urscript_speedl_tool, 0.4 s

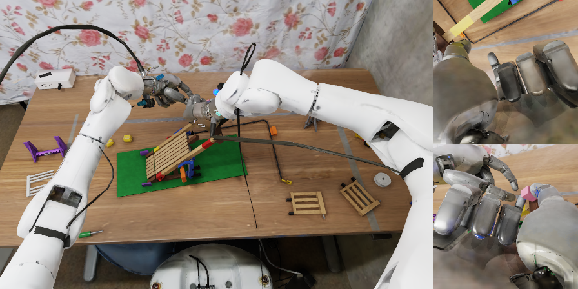R -23 659 600, -1 33 94, 82 -54 20, 11, tips -39 -155 235, -39 -176 238, -19 -147 138, 2 -149 134, 22 -157 126. L -72 704 632, 60 75 -30, -19 49 85, 30, tips -73 149 226, -72 189 227, -35 155 127, -17 158 124, 2 165 116. Camera 896, 0 83 56, 100 0 0

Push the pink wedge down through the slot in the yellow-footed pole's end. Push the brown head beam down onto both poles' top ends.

speedl(in_tool([0.009, 0.001, 0.000, 0.00, 0.02, 0.01]), a=5) # right
rq_move(182) # right
set_thumb([0.000, 0.000, 0.000]) # right
set_index([0.000, 0.000, 0.000]) # right
set_middle([0.000, 0.000, 0.000]) # right
set_ring([0.000, 0.000, 0.000]) # right
set_little([0.000, 0.000, 0.000]) # right
speedl(in_tool([0.272, -0.090, 0.006, -0.25, -0.01, 0.13]), a=5) # left
rq_move(175) # left
set_thumb([0.000, 0.000, 0.000]) # left
set_index([0.000, 0.000, 0.000]) # left
set_middle([0.000, 0.000, 0.000]) # left
set_ring([0.000, 0.000, 0.000]) # left
set_little([0.000, 0.000, 0.000]) # left
